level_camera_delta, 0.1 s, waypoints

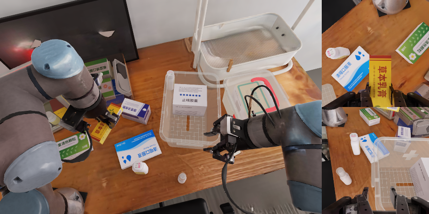R 119 595 173, -52 85 12, 13 -6 99, 44. L -209 566 236, 0 100 0, -90 0 43, 33. Camera 747, -5 89 45, 100 5 0

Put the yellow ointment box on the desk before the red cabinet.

R478472475497500487506 L455584441500470500467
